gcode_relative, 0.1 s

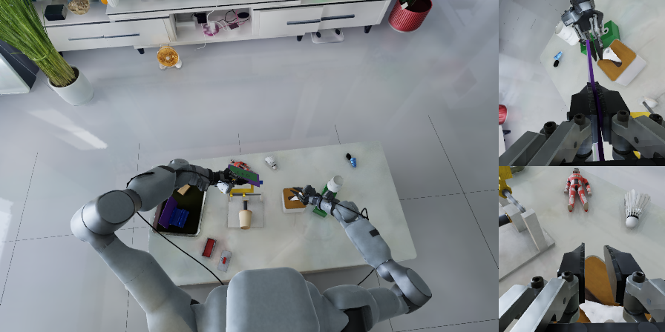R 520 -213 175, 58 58 -57, 70 -71 0, 20. L 492 19 400, 8 -81 -57, -64 40 -66, 3. Camera 69 29 1474, 42 -2 -91, -7 -100 -1

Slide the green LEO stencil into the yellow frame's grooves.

T1 G91 G1 X-0.4 Y-1.0 Z-0.7
T2 G91 G1 X5.0 Y3.0 Z0.8 A0.0 B3.4 C1.5 S0.0
